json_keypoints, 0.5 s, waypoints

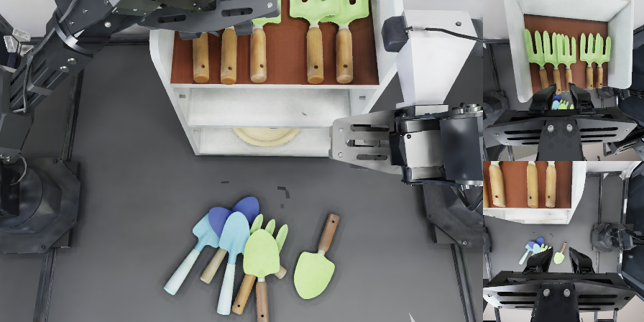R 0 -159 351, 36 -1 -93, -5 -100 -1, 37. L 143 25 409, 41 -21 -89, -7 -98 20, 29. Camera -160 3 791, 31 2 -95, -1 -100 -2
{"right": {"points": [-43.2, -157.3, 463.2, 0.9, -130.2, 351.2, -1.8, -187.1, 350.9]}, "left": {"points": [93.7, 49.7, 515.5, 141.6, 0.7, 414.0, 144.9, 49.0, 404.2]}}

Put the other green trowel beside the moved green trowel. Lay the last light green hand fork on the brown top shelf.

{"right": {"points": [-115.2, -110.2, 381.6, -70.1, -82.2, 270.2, -70.5, -140.1, 270.5]}, "left": {"points": [93.9, 89.3, 538.9, 140.9, 47.3, 433.8, 144.8, 96.1, 427.6]}}
